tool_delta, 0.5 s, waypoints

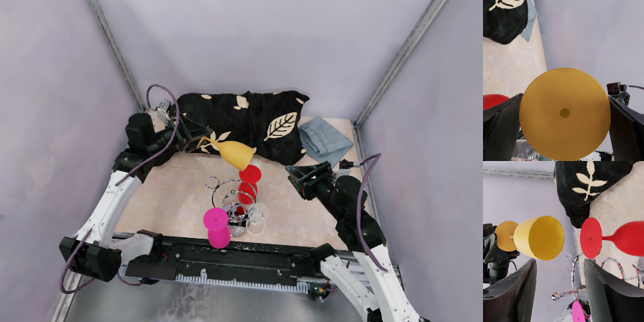R 161 650 373, -41 25 88, 30 94 -12, 46. L -112 616 490, 79 14 59, 33 -91 -23, 76. Camera 1000, 1 84 54, 100 -1 0

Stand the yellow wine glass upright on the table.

R486430484523492519499 L457525506479485465486
